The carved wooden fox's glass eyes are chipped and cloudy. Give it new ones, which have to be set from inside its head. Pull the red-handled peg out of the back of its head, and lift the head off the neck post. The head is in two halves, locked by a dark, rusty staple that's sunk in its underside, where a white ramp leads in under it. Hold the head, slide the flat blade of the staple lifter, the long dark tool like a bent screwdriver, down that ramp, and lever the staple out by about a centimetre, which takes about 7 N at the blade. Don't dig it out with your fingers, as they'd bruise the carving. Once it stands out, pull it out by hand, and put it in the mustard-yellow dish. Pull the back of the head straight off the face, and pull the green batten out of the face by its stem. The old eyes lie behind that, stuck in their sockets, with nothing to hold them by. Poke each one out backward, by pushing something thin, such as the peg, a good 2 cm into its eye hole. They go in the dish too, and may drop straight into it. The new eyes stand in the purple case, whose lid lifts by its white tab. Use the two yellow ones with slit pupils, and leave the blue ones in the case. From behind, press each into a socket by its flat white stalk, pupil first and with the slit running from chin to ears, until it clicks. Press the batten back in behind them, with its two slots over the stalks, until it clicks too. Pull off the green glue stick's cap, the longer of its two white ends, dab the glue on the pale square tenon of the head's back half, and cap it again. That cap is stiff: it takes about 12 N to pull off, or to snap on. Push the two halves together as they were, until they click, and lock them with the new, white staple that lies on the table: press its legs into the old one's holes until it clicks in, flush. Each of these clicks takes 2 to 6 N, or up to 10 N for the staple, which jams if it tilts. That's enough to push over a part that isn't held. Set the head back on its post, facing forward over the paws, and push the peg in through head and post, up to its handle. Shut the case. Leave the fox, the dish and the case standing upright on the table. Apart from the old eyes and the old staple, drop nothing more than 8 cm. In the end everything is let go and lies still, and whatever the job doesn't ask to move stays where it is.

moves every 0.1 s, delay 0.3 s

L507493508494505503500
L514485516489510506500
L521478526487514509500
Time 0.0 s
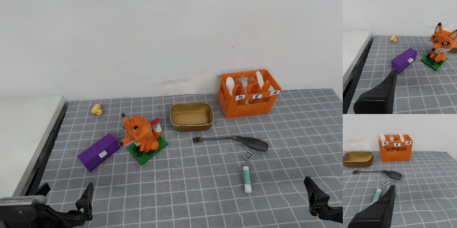C549 R586608294500533595600498501100 L441608294503537593600498498100

L524476533488515510500
L526482536489515510500
L527487536489514510500
L521491528492510507500
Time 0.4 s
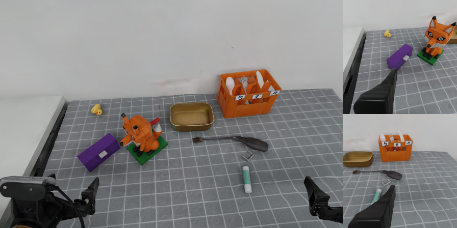C549 R586608294500533595600498501100 L445605299510551586599503487100

L522492527493508505488
L525494528491508505488
L527495529491509506494
L529496530491509507491
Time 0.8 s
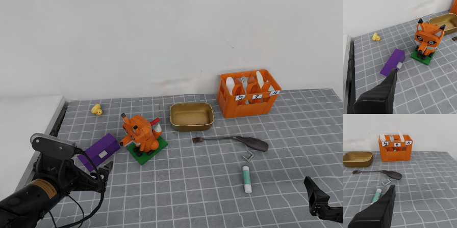C549 R586608294500533595600498501100 L453602309516563576595512471097

L531497529491509507491
L532498529491509507500
L522499520493506505500
L523500520494506506491
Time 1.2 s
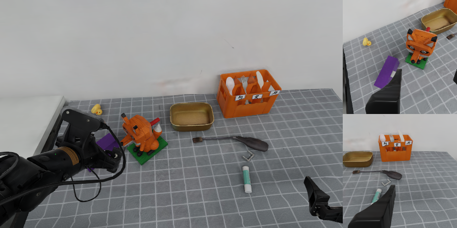C549 R586608294500533595600498501100 L462600318518571568591514460082

L527502522493506507491
L532502527493507507495
L523501519495505505500
L521504521495506507491
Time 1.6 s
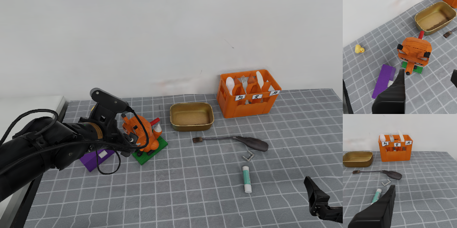C549 R586608294500533595600498501100 L470601326518578560586517451073

L523508525494507510491
L526509529493508511500
L522513531494509513500
L517516531494509515500
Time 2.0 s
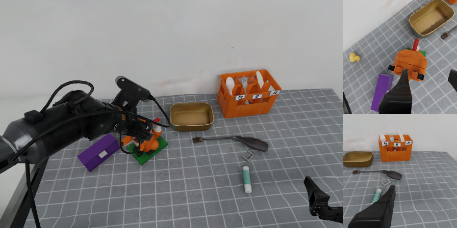C549 R586608294500533595600498501100 L479602335515584552580521444062

L512517529495508514500
L507518522496506512500
L503517516498504509500
L501515512498503507500
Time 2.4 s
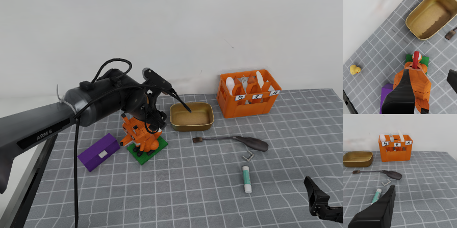C549 R586608294500533595600498501100 L485607344508588546572527436062

L501512509499502505500
L501509508499502504500
L501507507499502504500
L501506506499502503500
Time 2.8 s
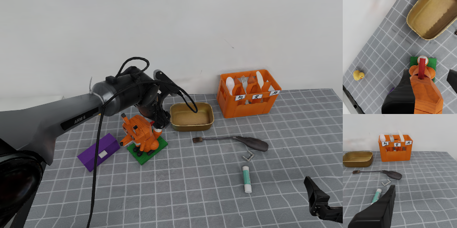C549 R586608294500533595600498501100 L486613350501590543566532432062

L501506506499501503500
L500506506500501503500
L500506505500501503500
L500503503
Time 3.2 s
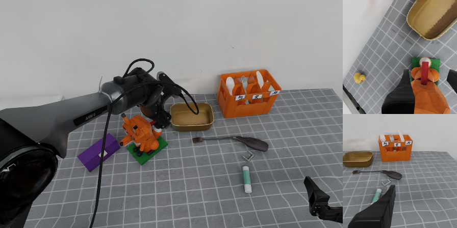C549 R586608294500533595600498501100 L487616352499591542563533430062

L501500502
L501499502
L501498502
L501499501
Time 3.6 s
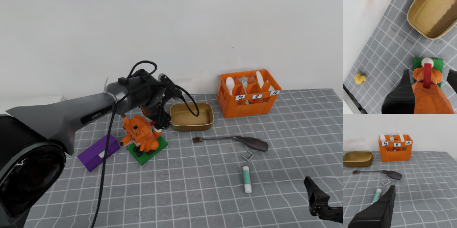C549 R586608294500533595600498501100 L486619353497591541561535429062

hold
hold
hold
hold
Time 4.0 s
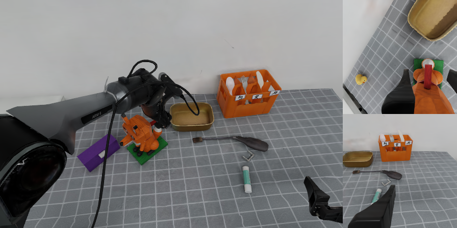C549 R586608294500533595600498501100 L486618353497591542561535429062

hold
L501506500500500500485
L501510500500500500485
L501512501500500499493
L502510501
L502509501500500499487
L501510500500500499487
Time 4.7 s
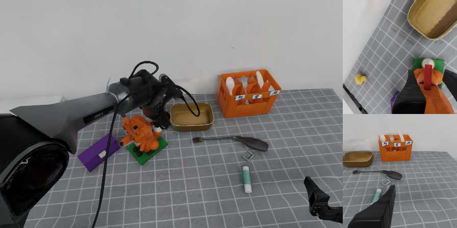C549 R586608294500533595600498501100 L486619353496591541561535429048

L501511500501500499494
L501511500
L501510501
L501507500
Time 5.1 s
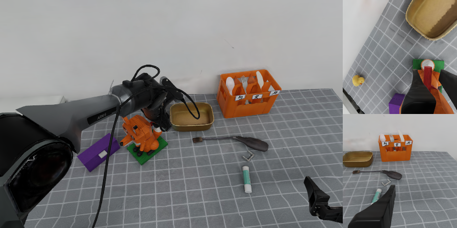C549 R586608294500533595600498501100 L487622353496591541561535429035

L501505500
L501503500
L501503500
L501502500500500499465
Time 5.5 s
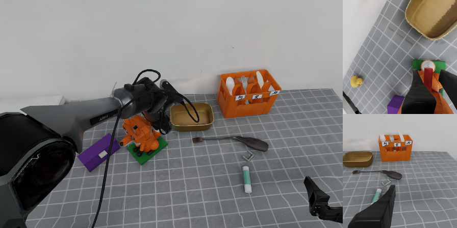C549 R586608294500533595600498501100 L487624354496591542561535429035

L501502500500500499465
L501502500500500499481
L501502499500500499488
L500502499500500499488
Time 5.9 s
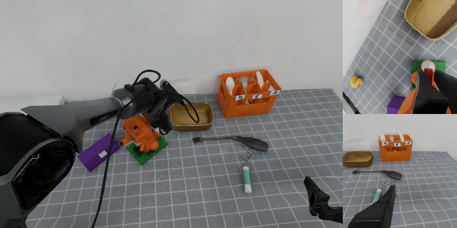C549 R586608294500533595600498501100 L487625354497591542561535429016

L500502499500499499488
hold
hold
hold
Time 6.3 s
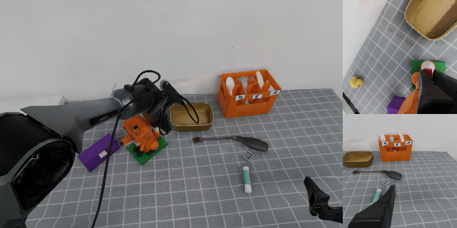C549 R586608294500533595600498501100 L487625354497591542561535429013

hold
L509501506499500500490
L518500512
L524500517
L526499518
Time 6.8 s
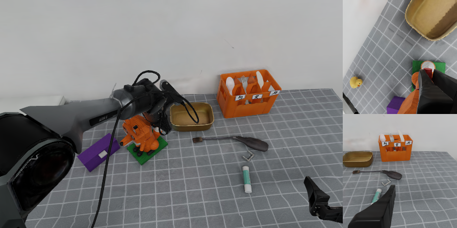C549 R586608294500533595600498501100 L487625354497590543561535429013

L523490508496507501490
L520480499494514502490
L517484489492520502490
L516493484492523501490
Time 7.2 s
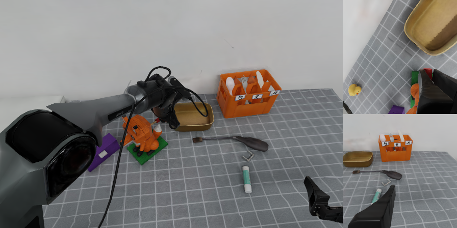C549 R586608294500533595600498501100 L494626360498591542562534429013

L517501479492525500490
L518502476493525499490
L520503472494526499490
L522501469495526498490
